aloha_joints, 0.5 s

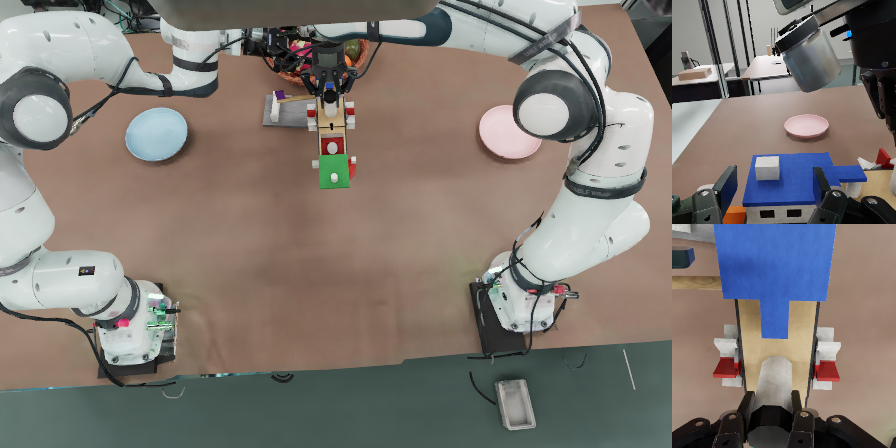R joints 19 30 31 -79 -2 94 49, 421 -45 294, -32 0 -95, 1 -100 -1, 31. L joints -1 32 -36 -99 -79 135 128, 570 -7 314, -2 -96 -28, -100 4 -6, 63. Camera -203 -15 1121, 34 -2 -94, -8 -100 -1
[-0.024, 0.555, -0.623, -1.721, -1.386, 2.355, 2.231, 0.74, 0.339, 0.517, 0.550, -1.382, -0.032, 1.641, 0.860, 0.36]

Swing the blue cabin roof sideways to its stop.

[-0.117, 0.657, -0.609, -1.603, -1.363, 2.421, 2.193, 0.73, 0.339, 0.517, 0.550, -1.382, -0.032, 1.643, 0.860, 0.00]
